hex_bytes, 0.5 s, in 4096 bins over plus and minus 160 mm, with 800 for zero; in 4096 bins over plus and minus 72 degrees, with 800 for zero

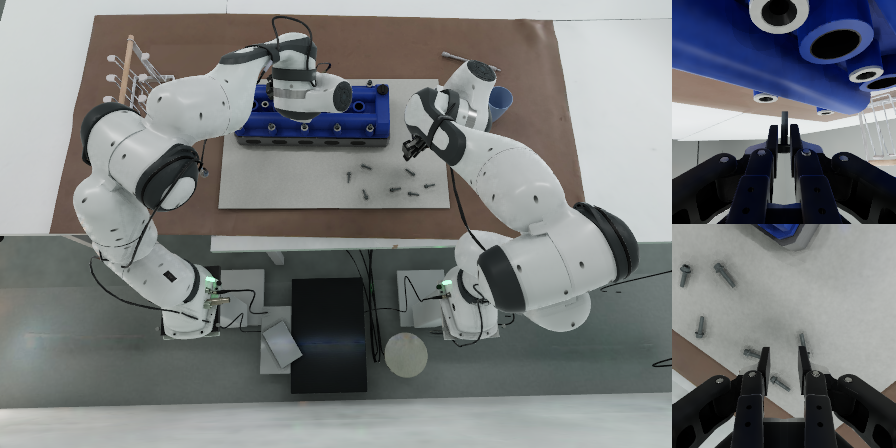R 213 1052 523, -28 96 -10, 81 29 51, 27. L -188 1012 747, -60 57 56, -71 -7 -70, 12. Camera 1149, 0 96 29, 100 0 0

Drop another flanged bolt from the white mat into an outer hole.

75C8A799C7628966C1B1583E7FB8268047F97F9FFF
